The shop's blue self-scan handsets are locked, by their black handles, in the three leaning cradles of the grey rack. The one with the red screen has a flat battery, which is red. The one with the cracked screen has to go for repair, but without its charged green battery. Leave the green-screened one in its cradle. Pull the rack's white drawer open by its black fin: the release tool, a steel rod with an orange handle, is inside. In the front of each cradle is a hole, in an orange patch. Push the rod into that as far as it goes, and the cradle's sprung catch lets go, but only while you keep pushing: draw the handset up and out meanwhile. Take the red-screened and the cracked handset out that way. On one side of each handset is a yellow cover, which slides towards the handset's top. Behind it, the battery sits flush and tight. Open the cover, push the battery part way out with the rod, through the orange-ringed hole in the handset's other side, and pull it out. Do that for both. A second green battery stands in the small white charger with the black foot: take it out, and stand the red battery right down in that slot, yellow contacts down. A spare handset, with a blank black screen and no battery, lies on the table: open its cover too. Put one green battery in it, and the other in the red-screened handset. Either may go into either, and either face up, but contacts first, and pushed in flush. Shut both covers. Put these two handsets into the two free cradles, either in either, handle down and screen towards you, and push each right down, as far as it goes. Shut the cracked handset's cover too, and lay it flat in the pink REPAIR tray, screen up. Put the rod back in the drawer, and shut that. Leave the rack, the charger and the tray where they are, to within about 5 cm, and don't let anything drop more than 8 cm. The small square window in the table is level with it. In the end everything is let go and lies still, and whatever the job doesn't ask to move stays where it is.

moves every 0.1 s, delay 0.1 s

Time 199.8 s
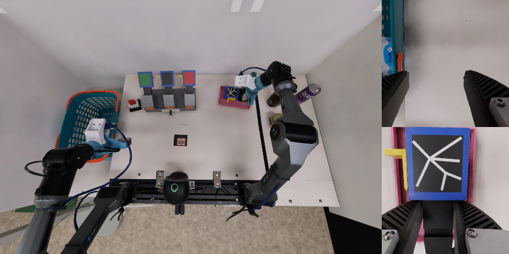C574 R566667343478596514519490598036 L419648281500592538600502497069

R497491506503500500490
R497492505
R497494504
R497495502
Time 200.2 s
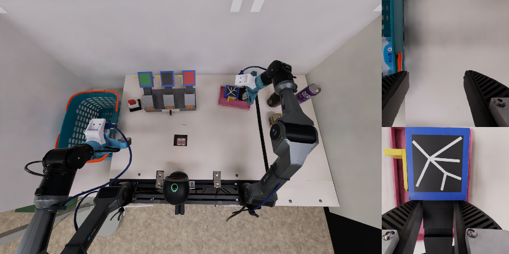C574 R566666344478596516519489597036 L419648281500592538600502497069

R498496501
R499497500
R499498500
hold
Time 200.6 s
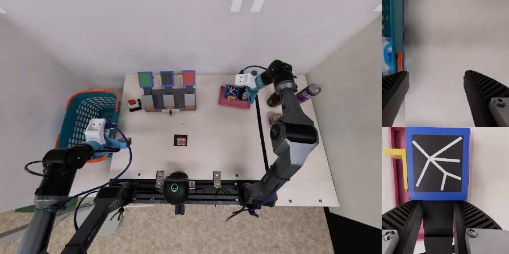C574 R566665344478596517519488597036 L419648281500592538600502497069

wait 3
R498505500
R497510501498500500490
R496515501497500501490
R497518501496500501490
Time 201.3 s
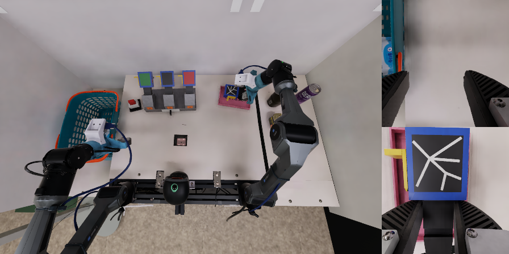C574 R565665345477596516519488597036 L419648281500592538600502497069

R498521500496500501490
R498520500496500501490
R498514501
R499509501
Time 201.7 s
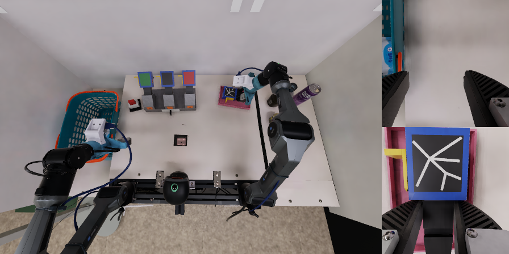C574 R564670344476596513519492598036 L419648281500592538600502497069

R500506501499500500515
R500504501500500500515
R500505500500500500513
R501506499
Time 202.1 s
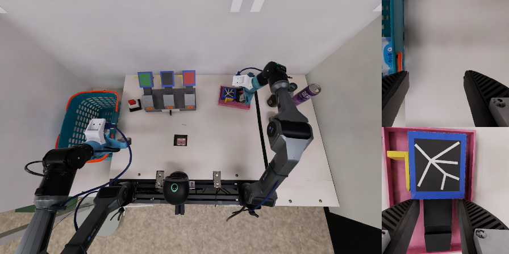C574 R564670345476596513519491598049 L419648281500592538600502497069

R501506498
R501506498
R501506498
R504493497502500503500
R508479496505499506500
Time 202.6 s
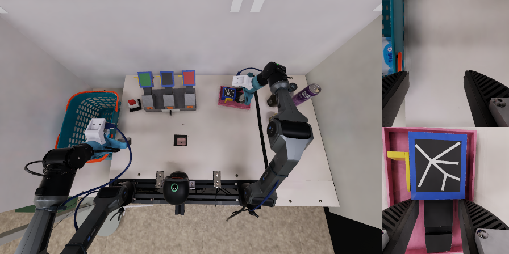C574 R564671345475596513519492598050 L419648281500592538600502497069

R509467496508498509500
R511459497510498510500
R510465484507499507500
R508475473504499503500
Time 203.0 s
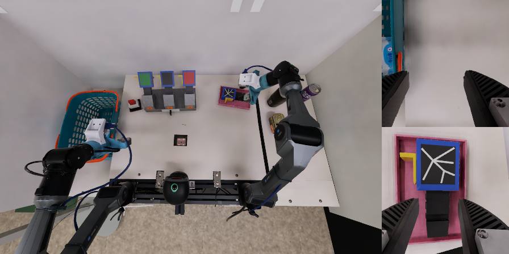C574 R566662344467592521519485597050 L419648281500592538600502497069

R506483468
R505490479
R505491485
R506491486
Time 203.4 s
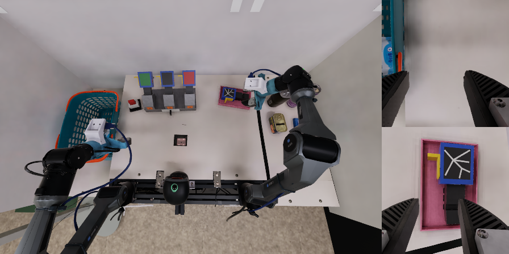C574 R567656334465591521518485597050 L419648281500592538600502497069

R506491485
R505491487
R505492490
R504493492
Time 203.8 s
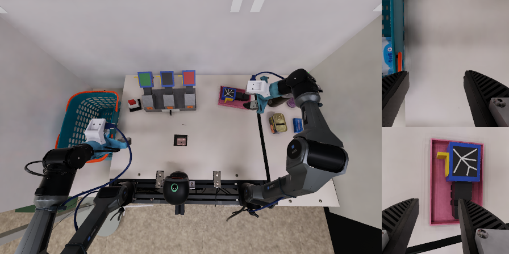C574 R567654330465591521518485597050 L419648281500592538600502497069

R504494492
R504494492
R504494492
R504495495
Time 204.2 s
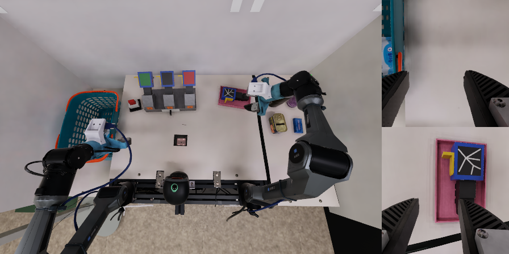C574 R568653327465591521518485597050 L419648281500592538600502497069

R504496497
R503497499
R503497500
R503497500
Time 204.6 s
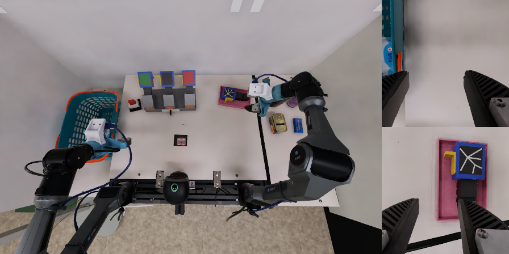C574 R568652326465591521518484597050 L419648281500592538600502497069

R503497500
R502498500
hold
hold
hold
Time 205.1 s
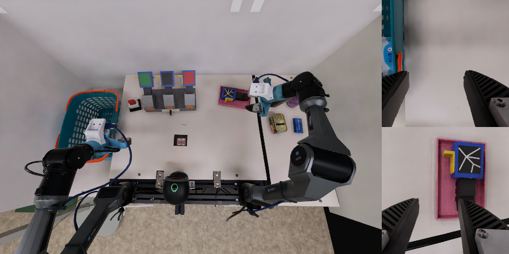C574 R569652326465591522518484597050 L419648281500592538600502497069

hold
hold
hold
hold
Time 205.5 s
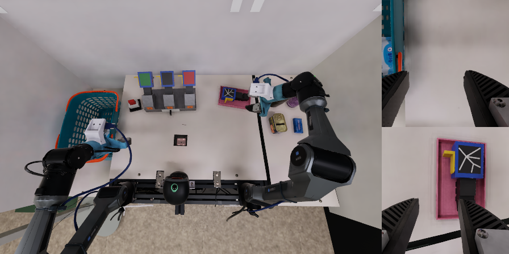C574 R569652326465591522518484597050 L419648281500592538600502497069

hold
hold
hold
hold
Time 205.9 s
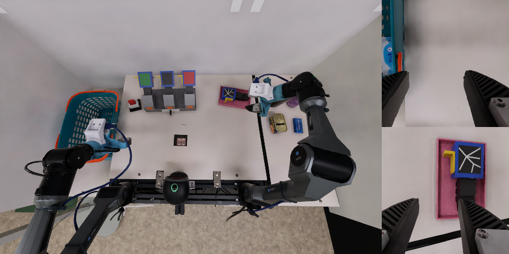C574 R569652326465591522519484597050 L419648281500592538600502497069

hold
hold
hold
hold
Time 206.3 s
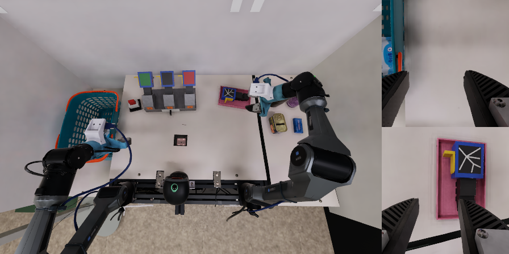C574 R569652326465591522519484597050 L419648281500592538600502497069

done
